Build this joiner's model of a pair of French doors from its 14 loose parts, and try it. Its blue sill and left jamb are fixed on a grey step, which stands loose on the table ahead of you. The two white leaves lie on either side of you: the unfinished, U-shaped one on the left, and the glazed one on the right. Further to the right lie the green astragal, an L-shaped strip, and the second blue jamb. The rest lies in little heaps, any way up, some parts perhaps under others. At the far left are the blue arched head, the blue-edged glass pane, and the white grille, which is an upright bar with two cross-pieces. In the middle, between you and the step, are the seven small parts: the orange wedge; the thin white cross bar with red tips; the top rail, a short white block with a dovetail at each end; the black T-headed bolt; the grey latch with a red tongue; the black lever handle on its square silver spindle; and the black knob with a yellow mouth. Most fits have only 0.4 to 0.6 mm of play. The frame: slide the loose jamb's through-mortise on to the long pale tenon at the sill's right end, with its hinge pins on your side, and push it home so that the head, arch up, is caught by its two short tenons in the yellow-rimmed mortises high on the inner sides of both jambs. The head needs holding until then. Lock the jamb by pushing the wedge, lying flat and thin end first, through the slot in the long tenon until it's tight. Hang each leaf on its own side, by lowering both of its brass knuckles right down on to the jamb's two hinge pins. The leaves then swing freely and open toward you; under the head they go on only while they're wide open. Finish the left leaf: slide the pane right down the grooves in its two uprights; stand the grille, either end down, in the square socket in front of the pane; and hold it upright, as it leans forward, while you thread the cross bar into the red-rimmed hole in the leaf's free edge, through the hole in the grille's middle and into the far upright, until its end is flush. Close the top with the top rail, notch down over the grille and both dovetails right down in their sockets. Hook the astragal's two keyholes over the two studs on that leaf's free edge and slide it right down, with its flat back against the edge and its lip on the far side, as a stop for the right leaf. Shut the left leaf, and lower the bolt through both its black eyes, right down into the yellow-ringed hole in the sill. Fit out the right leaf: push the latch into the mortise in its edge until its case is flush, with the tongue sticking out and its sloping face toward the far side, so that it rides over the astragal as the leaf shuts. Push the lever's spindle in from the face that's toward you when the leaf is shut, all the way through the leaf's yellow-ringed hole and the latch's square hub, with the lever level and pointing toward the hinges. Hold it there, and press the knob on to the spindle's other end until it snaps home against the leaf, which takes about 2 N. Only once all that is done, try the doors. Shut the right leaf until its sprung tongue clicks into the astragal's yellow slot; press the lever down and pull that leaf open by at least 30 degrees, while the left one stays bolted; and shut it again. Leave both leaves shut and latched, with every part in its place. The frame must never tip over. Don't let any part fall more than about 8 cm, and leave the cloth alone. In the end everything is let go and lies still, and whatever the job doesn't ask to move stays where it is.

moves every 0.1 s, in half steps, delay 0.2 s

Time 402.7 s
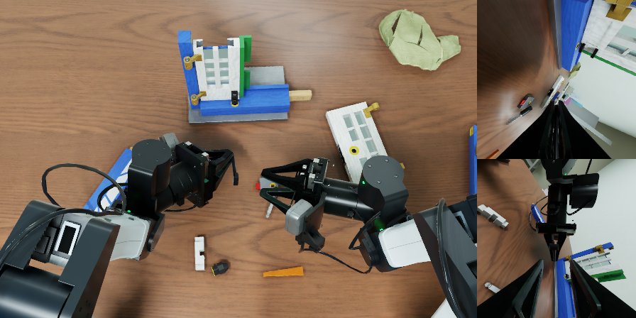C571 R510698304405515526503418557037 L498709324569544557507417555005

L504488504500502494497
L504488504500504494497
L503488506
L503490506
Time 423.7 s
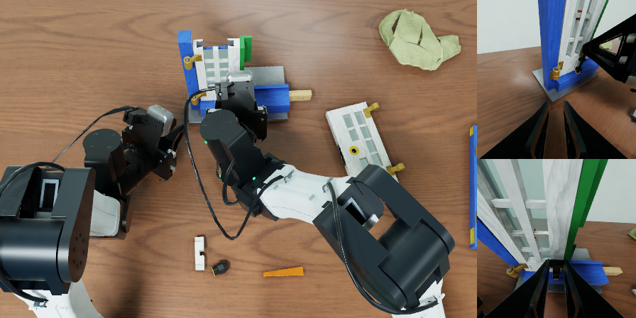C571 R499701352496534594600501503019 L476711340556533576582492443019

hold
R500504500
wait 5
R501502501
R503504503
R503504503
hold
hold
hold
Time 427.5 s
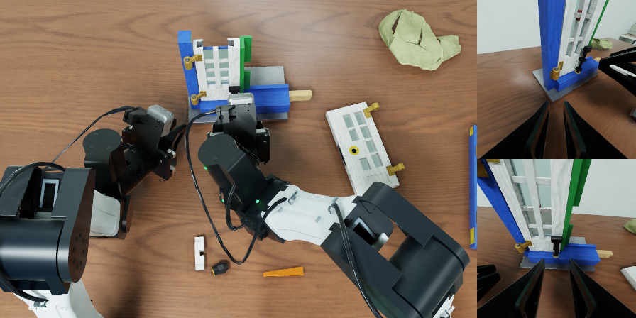C571 R499702341496537593600500505033 L476711340556533576582492443019

R501492499
hold
hold
hold
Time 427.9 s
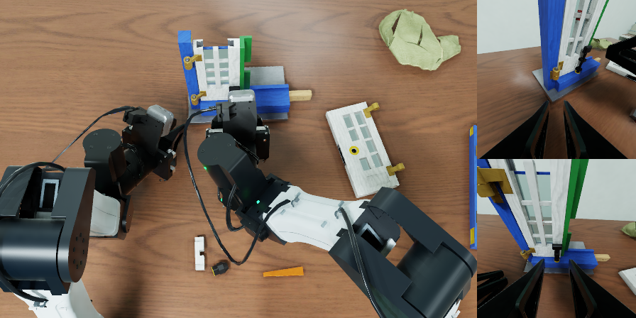C571 R499698341496534594600502504033 L476711340556533576582492443019

R495506490494494492540 L481494485499494501500
R491508481489488485540 L462490471494488503500
R480502474486480479521 L449484461493484505500
R470494470486474477500 L439476466495480506500
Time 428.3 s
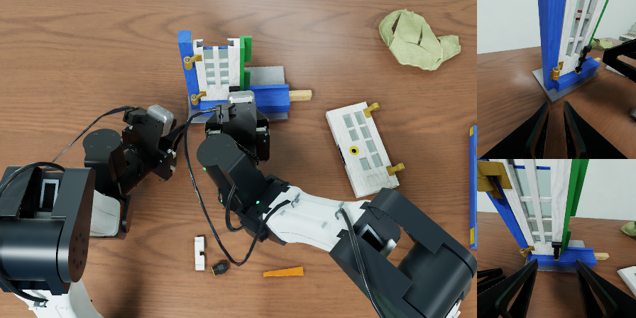C571 R499699340496536593600500504063 L476711339556533576582491443019

R460488469485468475500 L436476472496478507500
R453480471485466475500 L438482471495478509500
R452482470482464475500 L435484471496478510500
R449478470483462477500 L435486471496478510500
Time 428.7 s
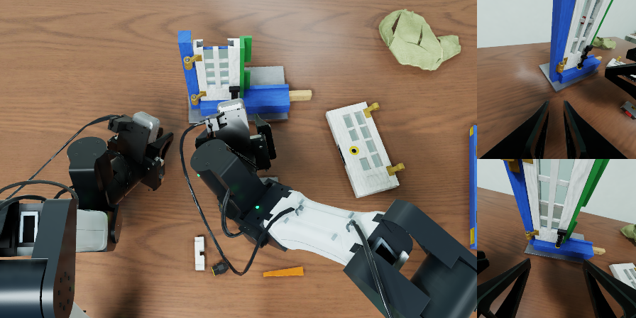C571 R498701334494547588598486515075 L470708334551538577585489449019

R449480467482460478500 L436486469496478510500
R450484466480460477500 L438488468493478510500
R449488464480460477500 L436486469493478510500
R449490464480460477500 L436486469493478510500
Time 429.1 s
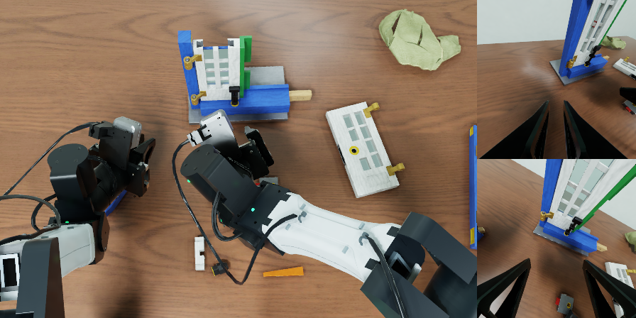C571 R495703326490561579590472533075 L462705330543542580590489457019

R450504466478460477500 L435472479501478511500
R454516467478462477500 L433458491503478511500
R454518467476464479500 L433462488502478513500
R456520463475464477500 L434464486501478511500
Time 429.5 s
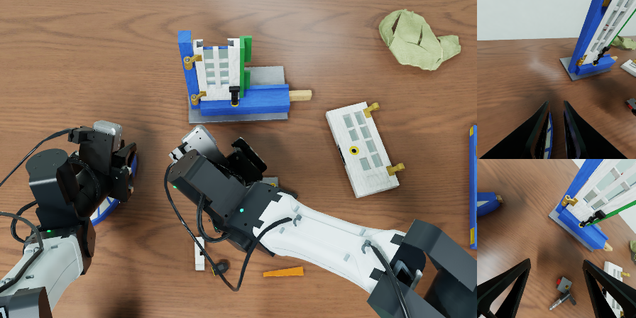C571 R492705318488573567577464553075 L454701327535546582594490466019

R454522464475464477500 L434462486501480511500
R456522465475464480500 L434462486501480511500
R457524467476466481500 L436462485501480511500
R460524467475468483500 L435462482501480511500
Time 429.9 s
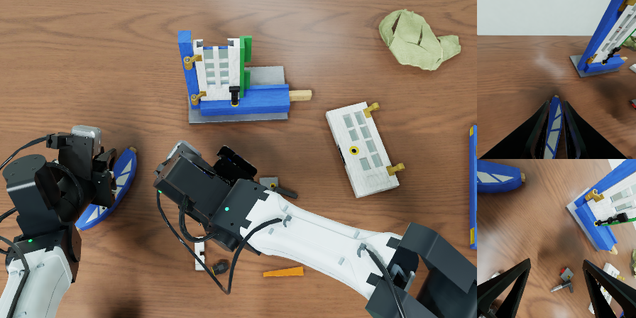C571 R490706310490583555562462568075 L446699323526551582596490475019

R460524467475468483500 L438466482499480513500
R460524467475470483500 L441468482499480513500
R461524465475470483500 L445474480498480511500
R461526465474470484500 L449478478495480512500
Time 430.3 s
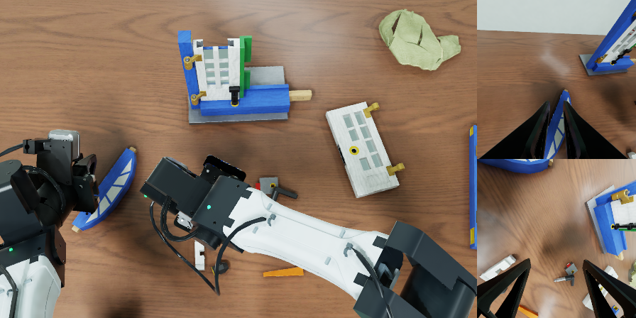C571 R488708304494590543548465580075 L438696319518555582598491484019

R463526464472470486500 L452480478495480512500
R461526462472470486500 L452480478495478512500
R461526459471470487500 L451480477495478512500
R461528457471470487500 L449480476493478510500
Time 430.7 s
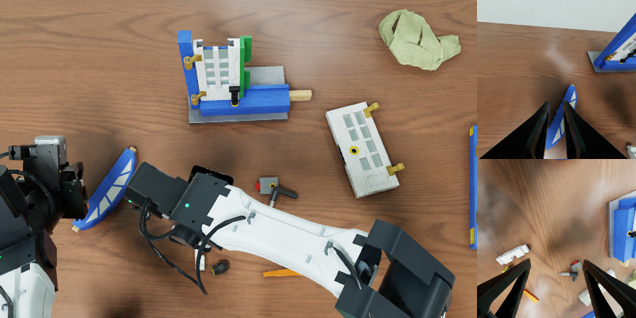C571 R486709297499595531534471590075 L434695315511560579599492492019

R467528456470470486500 L451484477493478510500
R471526455470470486500 L454488477491478510500
R472524456470472486500 L453492474489478509500
R474524457471474487500 L452490473489478509500
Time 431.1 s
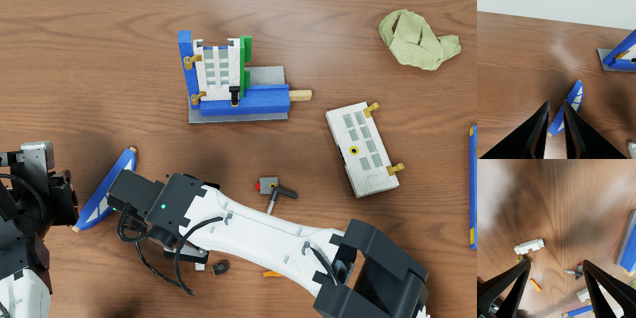C571 R483711290506598519519480596075 L429695311504565576600492502019

R473522470478480494500 L459488482493482510500
R477522474480484495500 L462486482495484512500
R482520478480486495500 L464488481493484510500
R482520478481488494500 L462488479495484509500
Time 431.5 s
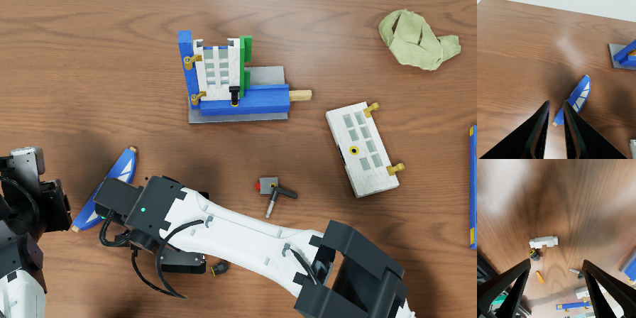C571 R482711285512599510508489599075 L425696308498570571599494509019

R482522478483488495500 L464486483495486509500
R481522480484490497500 L467486483495486509500
R481522483484490497500 L467484483496486510500
R481522485484490497500 L467486483496486510500
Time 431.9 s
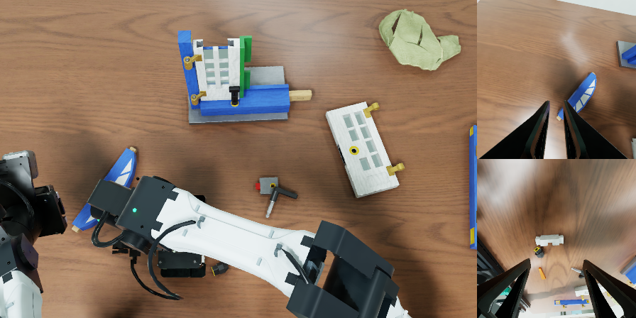C571 R482711282516599506503494600075 L422696305494573568599495515019

R482522487486492498500 L468486485498488509500
R484522488487494499500 L473484489499490510500
R484520491489494501500 L478486491500492508500
R485520492492496500500 L483486492500494508500
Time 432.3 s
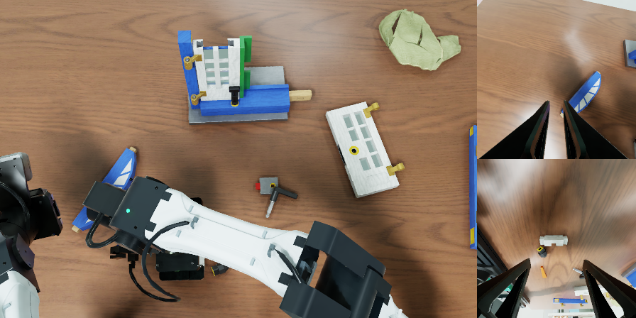C571 R482711281517598503500497600075 L420696304490575566598496519019

R485522492492496500500 L484486494500494508500
R485522492490496499500 L484486494500494506500
R488518495492496500500 L484486494500494506500
R493510496 L486490495500496506500
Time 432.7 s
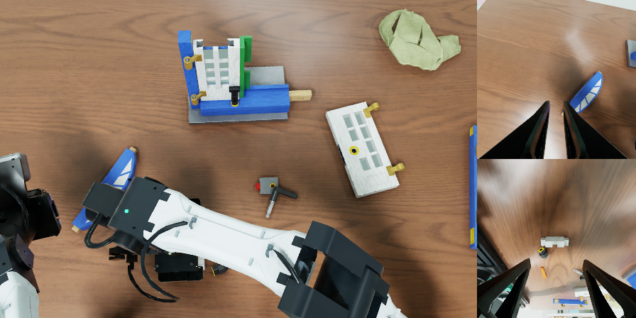C571 R481712280517598501500499600075 L419696303489575565598497520019

R496502499 L491494498
L494498497
hold
hold
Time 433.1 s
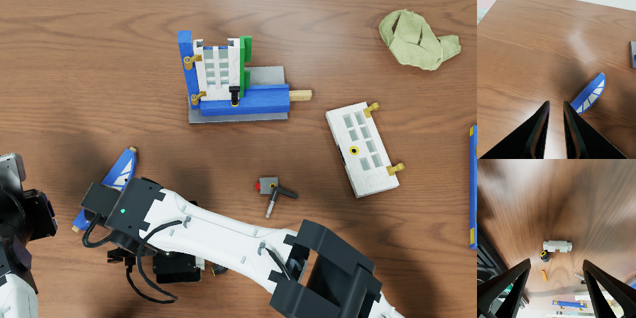C571 R480714279517598498498502600075 L418694303486575565598499522019

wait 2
R507512501500502497500
R511522499
R515524498500502494500
R517528496498502493500
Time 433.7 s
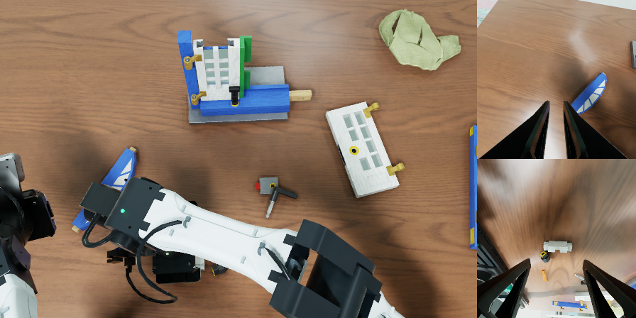C571 R480714280517599498498502600075 L417694303486575565598500522019

R518530498498504493500
R515528498500504494500
R517528496500504494500
R514528496
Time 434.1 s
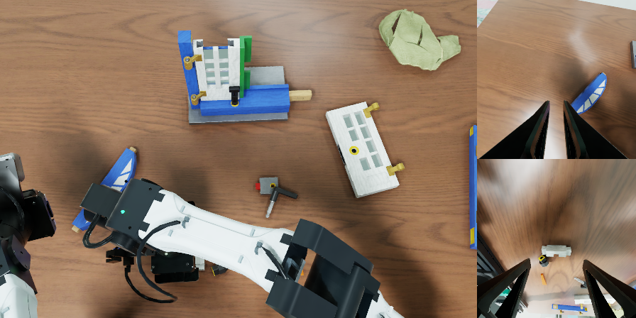C571 R479716280516599499498501600075 L417694303486575565598500522019

R517524496500504494500
R517526496498504493500
R520526496498504493500
R520522496498504493500
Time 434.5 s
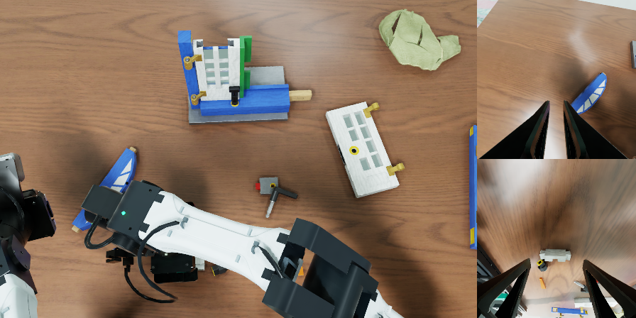C571 R478718280515599499498501600075 L417694303486575565598500522019

R521520495498504493500
R521516495498504493500
R521516495498504493500
R520514496498504493500
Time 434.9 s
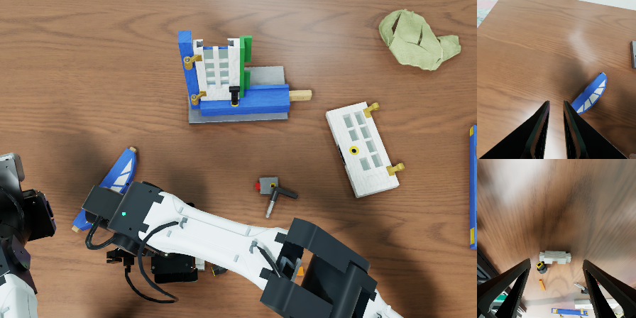C571 R478719280515599499498501600075 L417694303486575565598500522019

R520514496498504493500
R515510498
R511506499
R506504500
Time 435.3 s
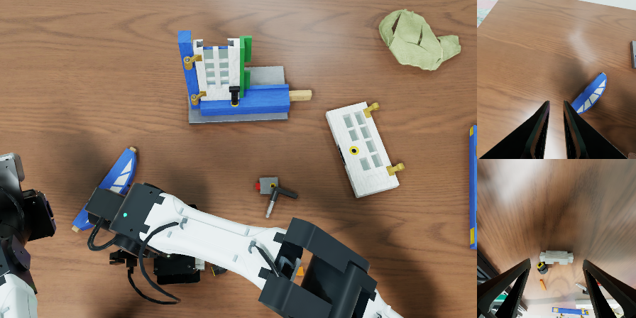C571 R480720280517599499498502600075 L417694303486575565598500522019

hold
hold
hold
R502504504
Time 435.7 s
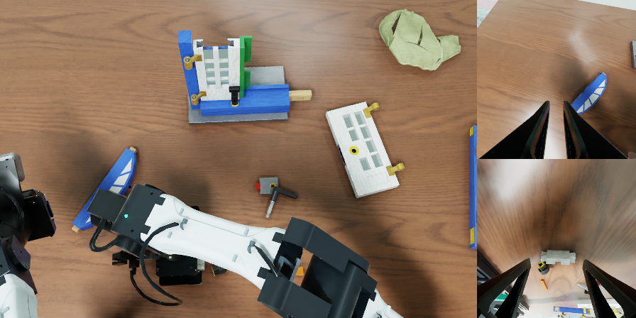C571 R480721279518598498499502600075 L417694303486575565598500522019

R502506504
R503510503
R501514501
R503516500
R503518500500498500500
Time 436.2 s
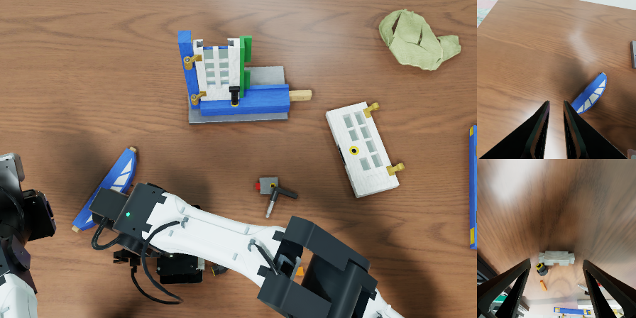C571 R481722280517598498500502600075 L417694303486575565598500522019

R503518500
R503516500
R500512500
R500510500
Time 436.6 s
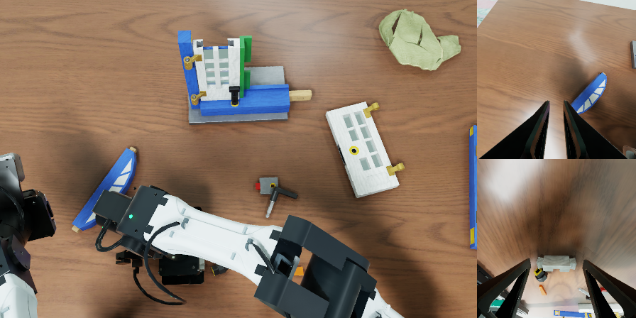C571 R481725280517599498500502600075 L417694303486575565598500522019

R500508500
R500504500
hold
hold
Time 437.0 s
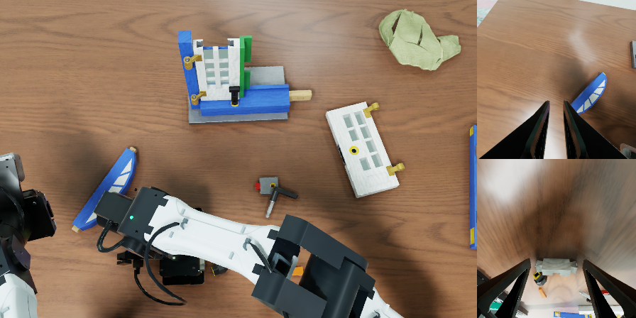C571 R481726280517598498500502600075 L417694303486575565598499522019

hold
R500502500500496500460
R500500500500496500460
R500500500500498500460
R500500500500498500460
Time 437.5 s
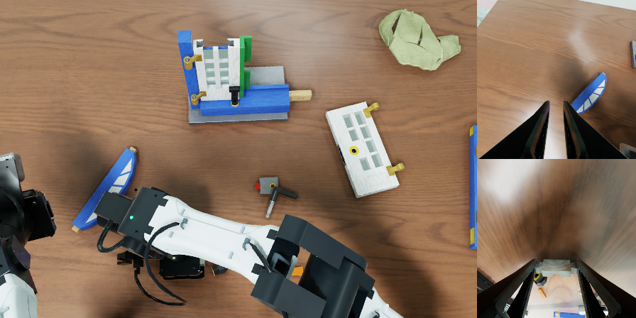C571 R481726280517598498500502600057 L417694303486575565598499522019

R500500500500498500460
R496480502501498501490
R492460500503498503490
R492452500503500503490
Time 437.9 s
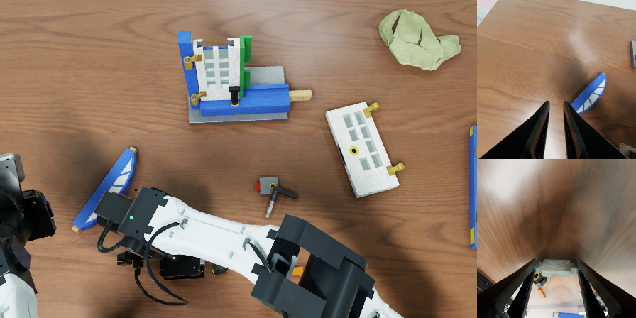C571 R481726280517598498499502600057 L417694303486575565598499522019

R490444502503500503490
R481438512509502511490
R478436521513504515490
R478440521512504516490
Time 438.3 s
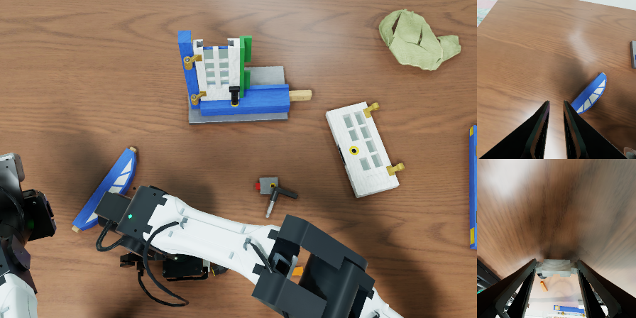C571 R483724279522598496499504600057 L417694303486575565598499522019

R477440520512504516490
R480446517511504515490
R479450514511502512490
R479450514511502512490
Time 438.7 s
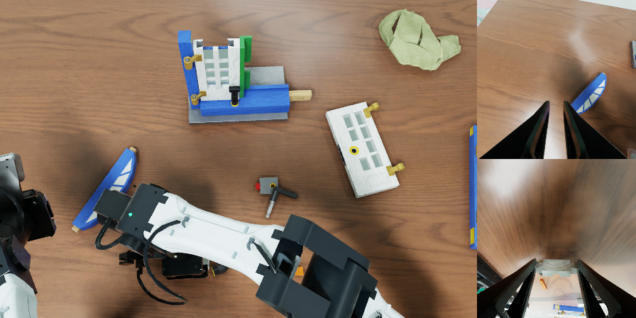C571 R483723279521598497499503600057 L417694303486575565598499522019

R479450514509502514490
R481456512509502514490
R486470509506502508490
R493488505
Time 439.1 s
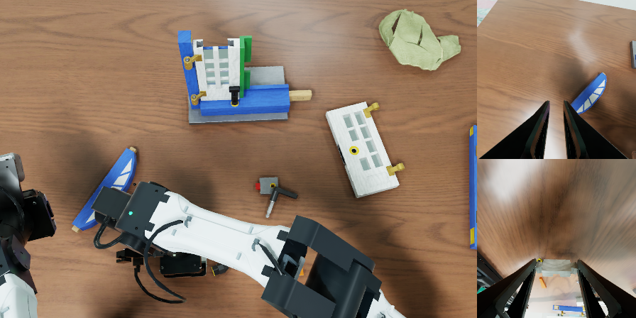C571 R482719280517599499499501600057 L417694303486575565598499522019

hold
R504506498
R504508498
R503506497
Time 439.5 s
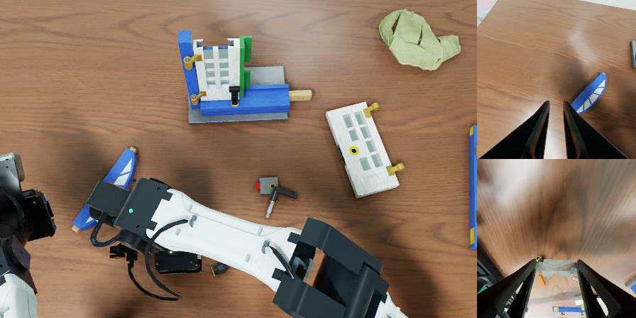C571 R480716282514599502500498600057 L417694303486575565598499522019

R503508497
R503506497
R501506499
R501506499
R501506499
R501506499
R501506499
R501506499
R501506499
R501506499
R501506499
R501506499
R500484508506502508490
R498460520513506515490
R506452527518508519490
R510438536524512524490
R515432546530516527490
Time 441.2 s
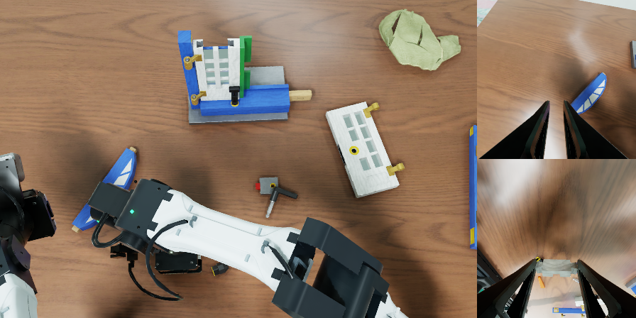C571 R480716282512599503501496600057 L417694303486575565598499522019

R521434549531518525490
R525434553532522527490
R527434554534524528490
R530432557534524528490
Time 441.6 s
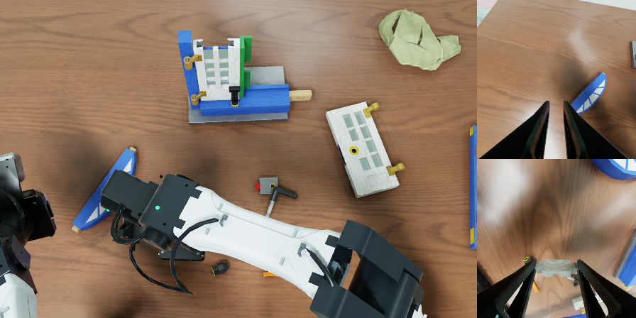C571 R480709289499599517509483598057 L417694303486575565598499522019

R531432555534526528490
R531432555535526529490
R532434554535528529490
R534434552533528530490
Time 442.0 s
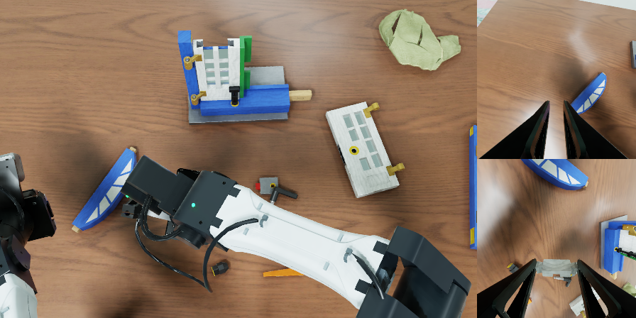C571 R481702299485593535524469592057 L417694303486575565598499522019

R535434553533530530490
R535436553533530530490
R535436551531530531490
R536436549531530531490
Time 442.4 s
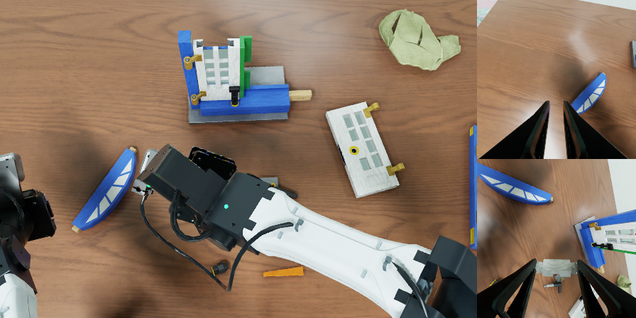C571 R483694308476582552542460582057 L417694303486575565598499522019

R536436549530530530490
R538436548528532531490
R539438549530532533490
R541438548530532533490
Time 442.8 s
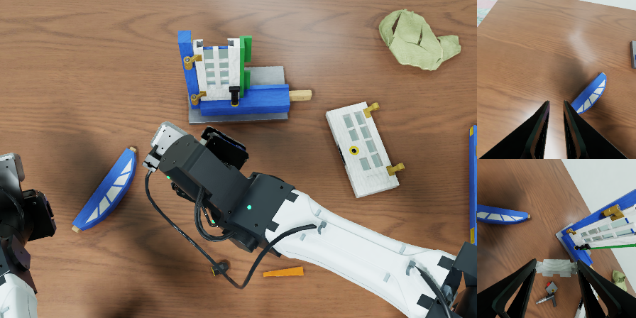C571 R484686317471567568559457568057 L417694303486575565598499522019

R542440546527532533490
R540456545524532530490
R536472546521530527490
R536474544521530527490
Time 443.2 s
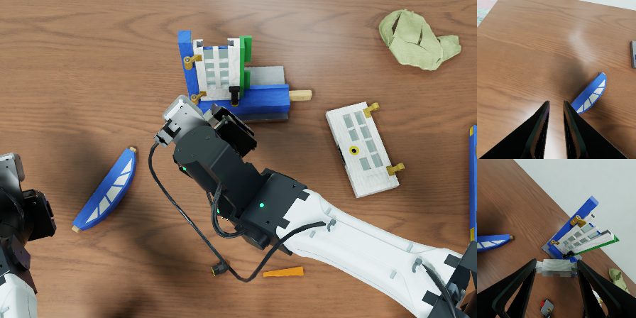C571 R486678326471551581575460552057 L417694303486575565598499522019

R535478542520530526490
R532476539518528525490
R527466538518524525490
R524462536517522523490
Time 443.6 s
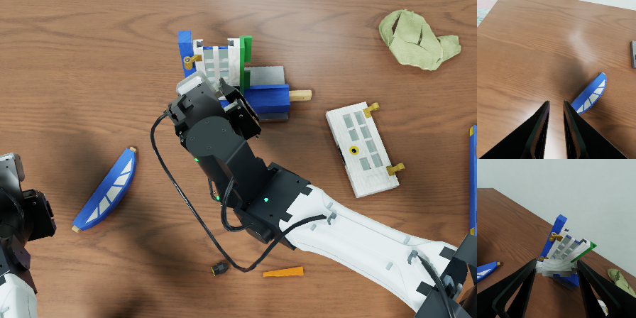C571 R488670334475534591588468536057 L417694303486575565598499522019

R521460533517520523490
R517464529515518522490
R516462528514516521490
R517460526514516521490
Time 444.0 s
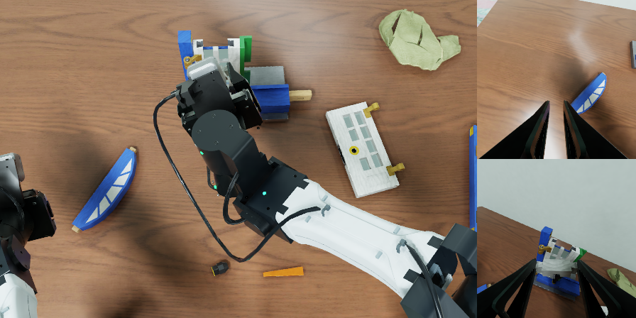C571 R490666340481523595594476525057 L417694303486575565598499522019

R515460525514514521490
R515460525515514519490
R515462525514514518490
R515470525512514516490
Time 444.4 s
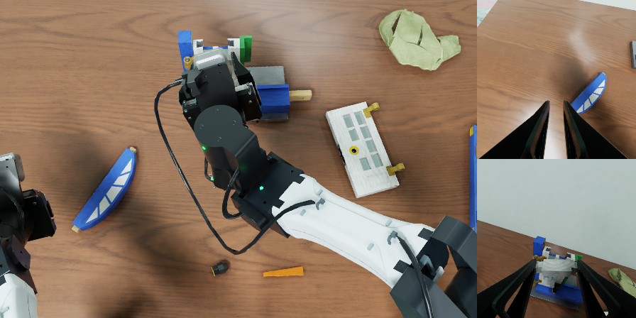C571 R491663343485516598597483518057 L417694303486575565598499522019

R517474523511514518490
R516482528509514517490
R511484532509512517490
R509486535509510514490
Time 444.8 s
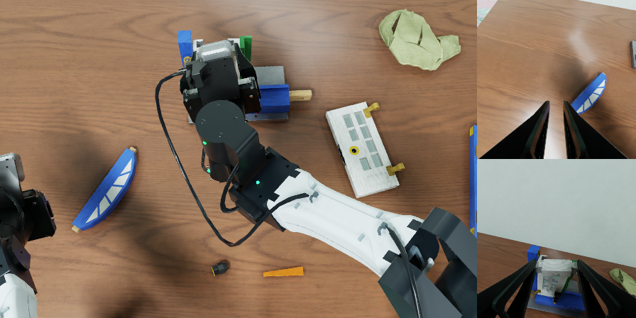C571 R492661347489510599599489512057 L417694303486575565598499522019

R506488532508510510490
R504486528508508510490
R503484524508506510490
R505480518506506508490
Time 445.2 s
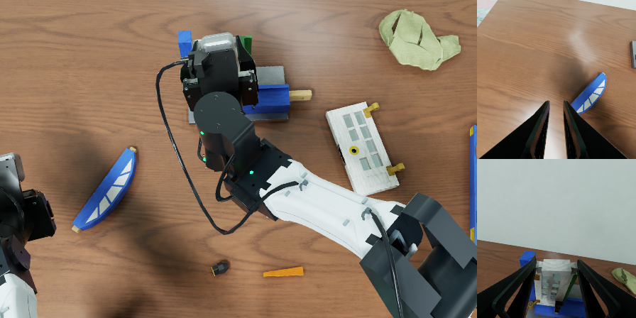C571 R492663352493508599599492508057 L417694303486575565598499522019

R505478518506504508490
R505476518506504508490
R504478522506504508490
R504480517506504508490
